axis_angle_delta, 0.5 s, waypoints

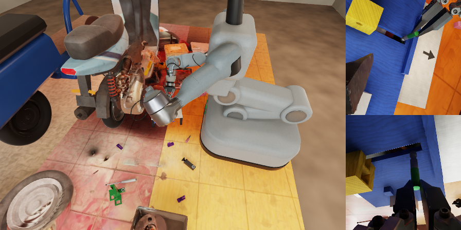R 329 -37 161, -5 57 -82, -100 -9 0, 8. L 337 34 230, -2 -67 -74, -68 -53 50, 84. Camera 63 880 1126, 16 -63 -76, -97 -25 0

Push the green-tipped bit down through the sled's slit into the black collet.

right position: 0.2 0.1 -1.1; rotation: -0.94 -0.33 -0.02 0.5; gripper: 0.0
left position: 0.0 0.0 0.0; gripper: 8.4
